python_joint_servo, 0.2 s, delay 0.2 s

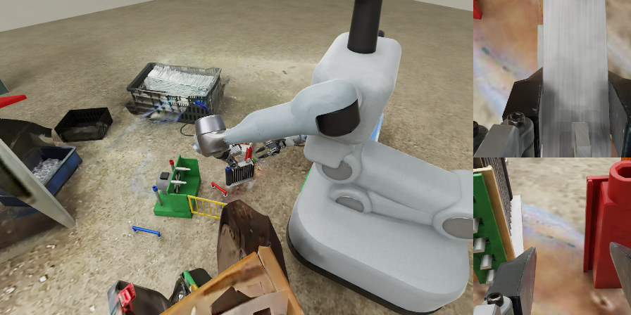R joints -77 52 -3 69 24 32 -21, 341 -172 90, 66 65 -37, 70 -71 0, 44. L joints -3 -74 88 -55 -28 -16 50, 382 -21 107, -35 -44 -83, -78 63 0, 29. Camera -36 773 1090, 34 -62 -71, -88 -48 0
right.servo_j([-1.337, 0.911, -0.052, 1.201, 0.424, 0.554, -0.374])
right.gripper.move(0.044)
left.servo_j([-0.047, -1.294, 1.544, -0.958, -0.481, -0.288, 0.878])
left.gripper.move(0.029)

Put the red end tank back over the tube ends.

right.servo_j([-1.348, 0.912, -0.002, 1.212, 0.422, 0.521, -0.397])
left.servo_j([-0.041, -1.301, 1.542, -0.962, -0.485, -0.292, 0.881])
left.gripper.move(0.000)
